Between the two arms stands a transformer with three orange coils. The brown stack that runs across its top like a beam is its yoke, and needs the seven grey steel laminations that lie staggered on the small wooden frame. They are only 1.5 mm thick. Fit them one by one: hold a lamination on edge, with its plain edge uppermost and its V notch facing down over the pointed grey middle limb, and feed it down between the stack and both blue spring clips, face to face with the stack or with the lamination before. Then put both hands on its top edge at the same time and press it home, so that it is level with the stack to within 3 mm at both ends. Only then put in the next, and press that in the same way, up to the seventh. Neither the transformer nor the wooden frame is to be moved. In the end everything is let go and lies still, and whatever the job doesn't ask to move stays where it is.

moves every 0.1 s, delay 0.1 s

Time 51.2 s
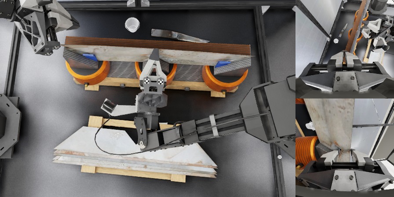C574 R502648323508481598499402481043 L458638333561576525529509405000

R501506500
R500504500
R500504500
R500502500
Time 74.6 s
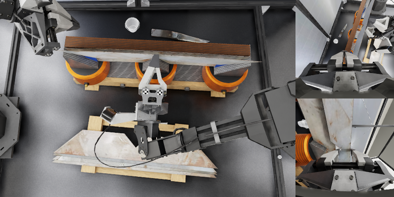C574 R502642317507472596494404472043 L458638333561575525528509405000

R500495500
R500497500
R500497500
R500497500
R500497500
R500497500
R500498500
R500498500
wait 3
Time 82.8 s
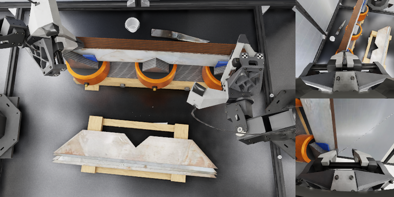C574 R551643325507515599498401515055 L458652327562574527530509405000

R497508499 L501515496
R498507499 L501513495499502503500
R498506499 L500511496499502503500
R498506500 L499510495499502503500
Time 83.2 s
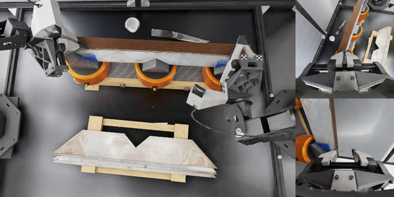C574 R551643325507513599499401513054 L458653327562573527530509405000

R498506500 L499510495499502503500
R498506499 L499511495498501503500
R498506499 L499511495498501503500
R498506499 L500509496
R498506499 L500509496
R498506499 L499509496
R498506499 L499509496
R498506499 L499509496
R498506499 L499510496
R498506499 L499510496
R498506499 L500509496
R498506499 L500508496
R498506499 L499509496
R497499493494500501500 L499504496
R496492486489500501500 L500499496
R494485477485497496500 L500490498
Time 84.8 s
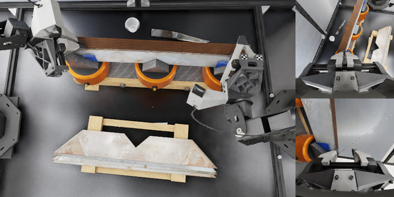C574 R552643324508517598497401517054 L458653327562574526530509405000

R490476472485494492500 L500482501
R488475471487491489500 L501474506
R487477472489490487500 L502469509
R486482474490488487500 L500469514
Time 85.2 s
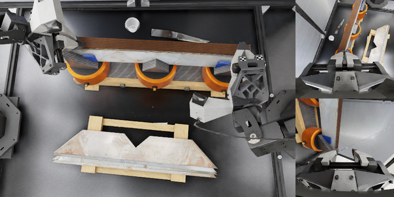C574 R550638315505533594480408533055 L458649327560577524528508404000

R484484475491487487500 L500470516
R483488476492485488500 L500475515
R482490477492485488500 L500481513
R480494478492484489500 L501489508
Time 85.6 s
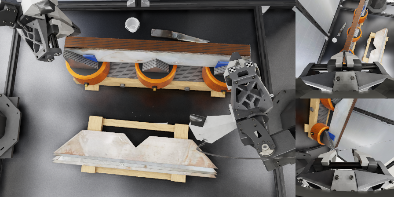C574 R545634307497543590456418537055 L458641331560576524528508404000

R479496479493483489500 L501493505
R478499479493482489500 L501496503
R477501479494482489500 L501496503
R476504479494482490500 L501496503
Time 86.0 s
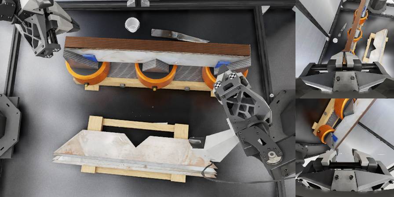C574 R540635301488552585435431532055 L458639332560576524528508404000

R475506480494482490500 L501497503
R474508480495481489500 L500498502
R473509481496481489500
R473510481496481489500
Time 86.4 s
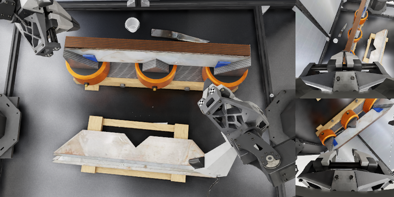C574 R533638295479559578419445520055 L458639333560576525529508405000

R473511481496481489500
R473513482496481489500
R472513483496482489500
R472514484497482489500
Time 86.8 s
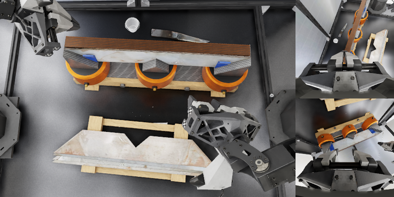C574 R526644288472567569408461500055 L458639333560576525529508405000

R472514485497483489500
R472515486497483488500
R472515486496483488500
R473515486496483488500
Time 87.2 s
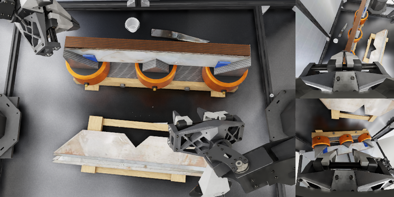C574 R518651283470574560405478479055 L458639333560576525529508405000

R473515486496484488500
R473515486496484487500
R473515486495484487500
R474515486495484487500
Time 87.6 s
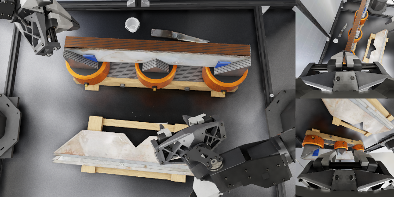C574 R511658278472581551409495459055 L458639333560576525529508405000

R474516487495484488500
R475516486494484488500
R475515487494484488500
R476515488494484488500
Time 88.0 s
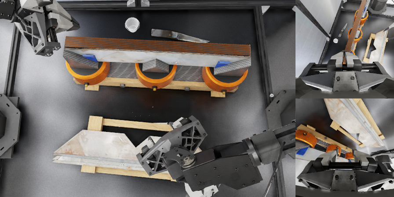C574 R504665273479588542420509440055 L458639333560576525529508405000

R477514488493484488500
R478515489493484488500
R479514490493484489500
R481515490492483490500
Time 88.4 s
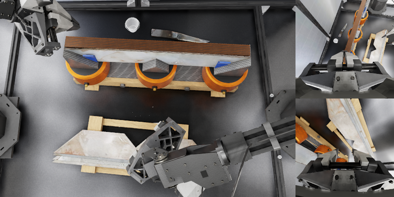C574 R498672269487594532438518424055 L458639333560576525529508405000

R481514490491483491500
R482515491491483492500
R483515492491482492500
R484515493491482493500
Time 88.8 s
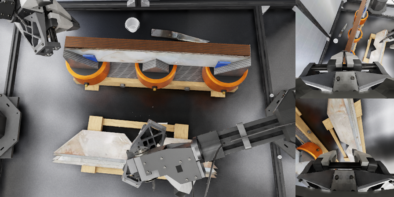C574 R494680265495598521460518410055 L458639333561576525529508405000

R486513495491484495500
R488507496493489498500
R490505498493492500500
R490504497493492501500
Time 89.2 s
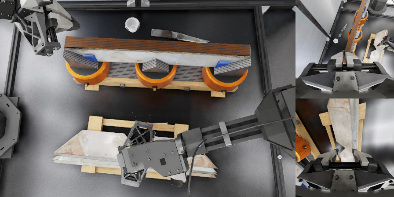C574 R492686264501599512480512403055 L458639333561576525529508405000

R490503498493493502500
R491503499493494502500
R492501499494496502500
R494502500493498502500
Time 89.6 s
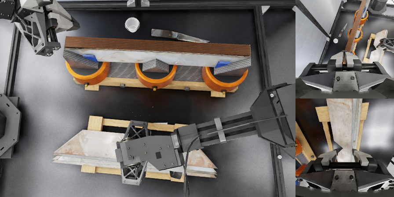C574 R491689263501600505489505401055 L458639333561576525529508405000

R495504500492499502500
R496504501493500502500
R497501501496501501500
R497498500
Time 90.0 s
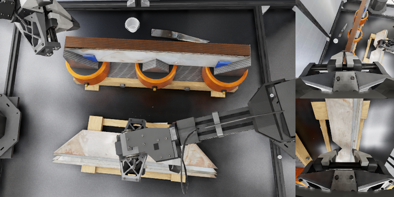C574 R490691263500600498491498400055 L458639333561576525529508405000

R498498500
R497496500
R497496500
R497496500
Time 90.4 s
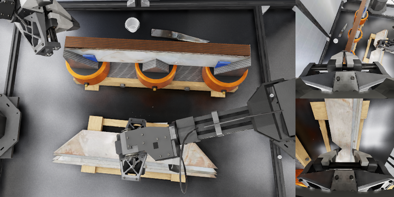C574 R490691263500600497490497401055 L458639333561576525529508405000

R497496500
R497497501
R497497501
R497497500
R499497500
hold
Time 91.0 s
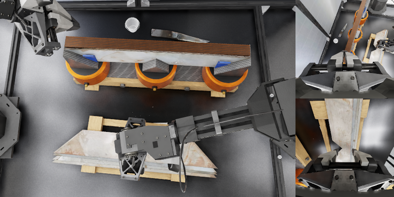C574 R489691263499600496490496401055 L458639333561576525529508405000

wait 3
R500503500
R500506500500499501500
R500508500
R502509500
R504510500
R505512501
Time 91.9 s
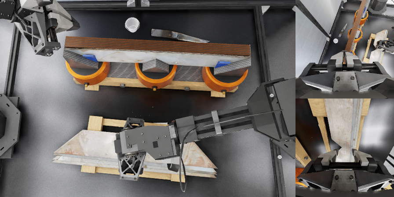C574 R488691263497600496491496400055 L458639333561576525529508405000

R505513501
R505513501
R505512501
R505511501
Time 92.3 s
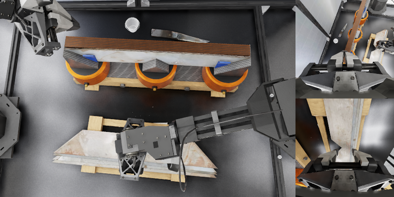C574 R488692263496600496491496400055 L458639333561576525529508405000

R505510501
R506510501500500497500
R504507500
R503505500
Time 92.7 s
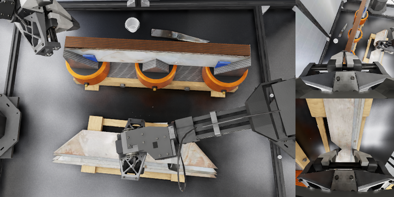C574 R489694263498600496491496400055 L458639333561576525529508405000

R501503500
R501503500
R501503500
R501503500
R501503500
R501503499
R501502499
R501502500
R501503500
R501503500
R501502500
R501503499
R501502500
R501502500
R501503500
R501503500
R501502500
R501502500
R501503499
R501503499
R501502500
R501502500500500499476
R501502499500500499476
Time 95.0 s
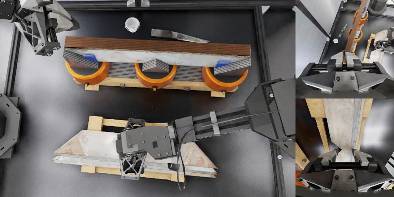C574 R489694263498600495491495401050 L458638333561576525529508405000

R501502502501500499486
R501502503501500500488
R501502503501500500488
R501502503501500499488
R500498503
R501496502
R501487503506500499490
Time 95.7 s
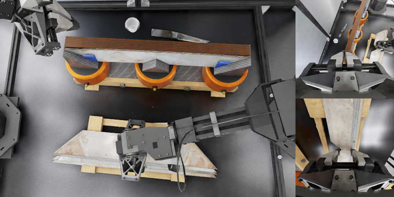C574 R489694262498600495491495401043 L458638333561576525529508405000

R501478503511500499490
R499464500516502500490
R496452494519503501490
R496447491518508505490
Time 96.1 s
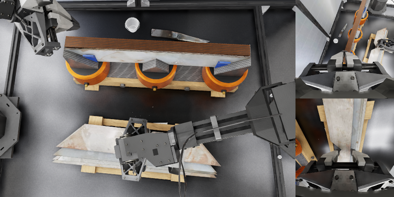C574 R491689265503599510489510401043 L458638333561576525529508405000

R496447492516513508490
R496448494512516511490
R496445494510517514490
R496444494510517516490
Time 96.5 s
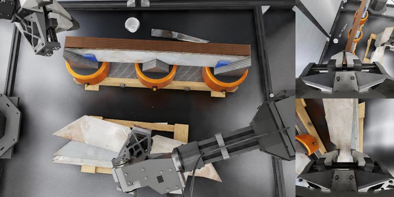C574 R492678264503596528471528408043 L458638333561576525529508405000

R497443492509516518490
R498445491508515519490
R499447492508514519490
R499450494508514520490
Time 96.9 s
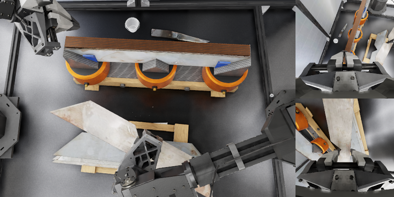C574 R492667262497592540448533421043 L458638333561576525529508405000

R499451494508514521490
R500453494507514522490
R501455495506513522490
R502458496506513522490
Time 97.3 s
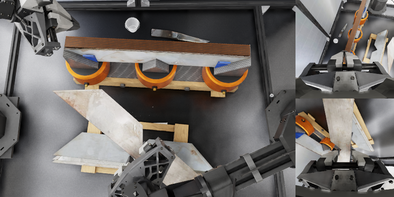C574 R492658261488585551428528436043 L458638333561576525529508405000

R504461498506513521490
R505465499506513521490
R505466501506512522490
R504467502506512522490
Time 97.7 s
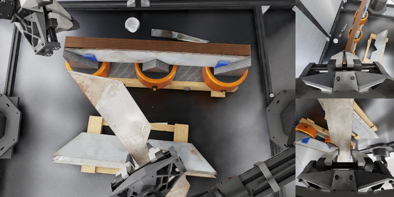C574 R493650261480577561413515452043 L458638333561576525529508405000

R505468502505512522490
R505471504505512522490
R505472505505512523490
R504473507505513523490
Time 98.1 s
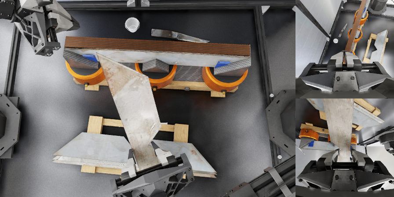C574 R494646263475567570405497468043 L458638333561576525529508405000

R505475507504513522490
R505476509504513522490
R505477510505513522490
R505478511505513522490
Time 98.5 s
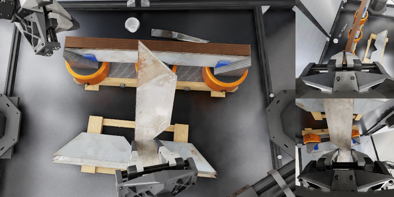C574 R495643267474557578404477485043 L458638333561576525529508405000

R505480513505513522490
R505482514505513522490
R504484516506514521490
R504485517506514521490
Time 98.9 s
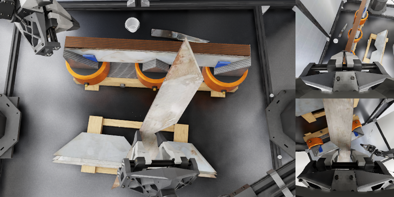C574 R497641271476546586410456499043 L458638333561576525529508405000

R503489520507514521490
R502492523508514520490
R502494524508514520490
R502495525508514520490
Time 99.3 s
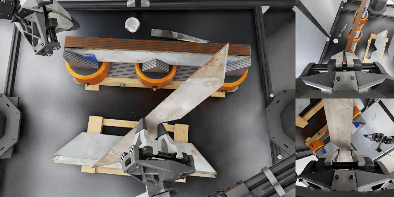C574 R498640278483535592423437510043 L458638333561576525529508405000

R502494525509513520490
R502495526510512521490
R502494527510512521490
R502495527510511521490
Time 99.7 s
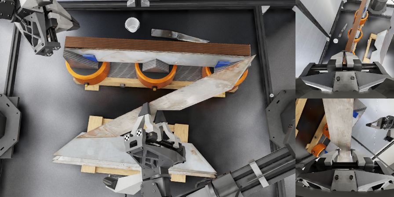C574 R499641286491524597441420514043 L458638333561576525529508405000

R501495528511511522490
R501495528511509522490
R501495528512508522490
R501494529512507522490
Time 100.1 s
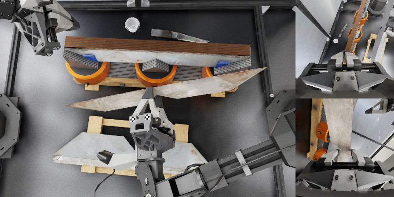C574 R500643296500512599464408511043 L458638333561576525529508405000

R501494529513506522490
R501493528514504521490
R501492525515502519490
R500491518512501514490
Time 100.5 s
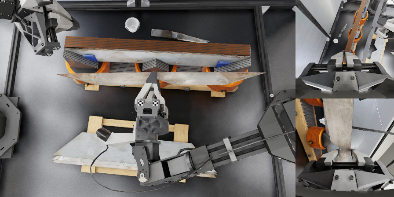C574 R501643306506499600486401500043 L458638333561576525529508405000

R500491514512500509490
R500490512512499506490
R500490511512499504490
R500490509511499504490
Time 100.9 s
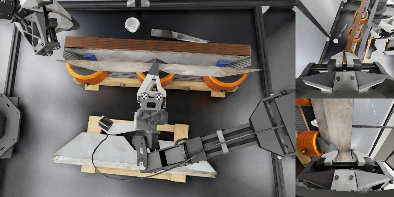C574 R502643311508487599493401488043 L458638333561576525529508405000

R500490508510499504490
R499490505507499504490
R499490505507499504490
R500490506508499504490
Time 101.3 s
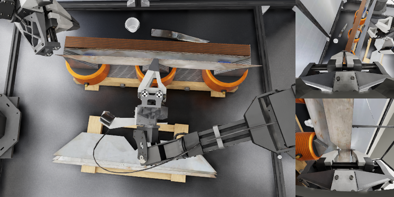C574 R502643314508479598493402480043 L458638333561576525529508405000

R500490506508499503490
R500491504506499503490
R499491501504499504490
R499491499503498504490
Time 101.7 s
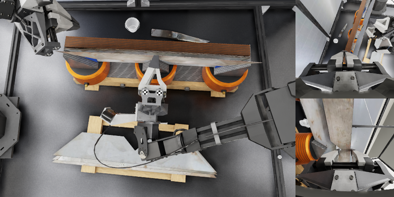C574 R502643316508474596493404474043 L458638333561576525529508405000

R499491498502498504490
R499491498502499504490
R499492499502499503490
R499493499
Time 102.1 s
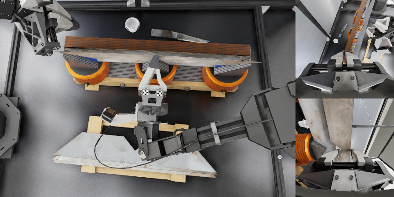C574 R502642316507472596494404473043 L458638333561576525529508405000

R500494499
R500495499
R500496500
R500496500
R500496500
R500498500
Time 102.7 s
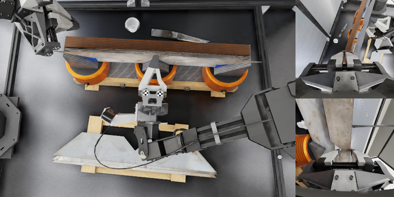C574 R502642316507471596495404471043 L458638333561576525529508405000

hold
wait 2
R501501505
R501502509
R501503511
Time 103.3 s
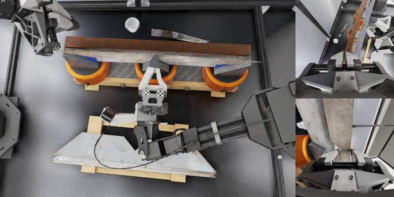C574 R502641316507471596497404472043 L458638333561576525529508405000

R502504512
R502505509
R502507507
R501508504
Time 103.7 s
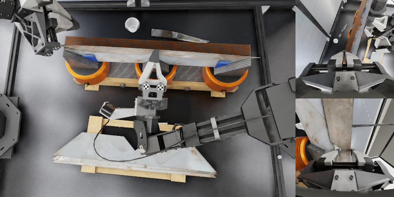C574 R502641319508472596498404472043 L458638333561576525529508405000

R501511503
R501515502
R501518501
R501520501500500497490
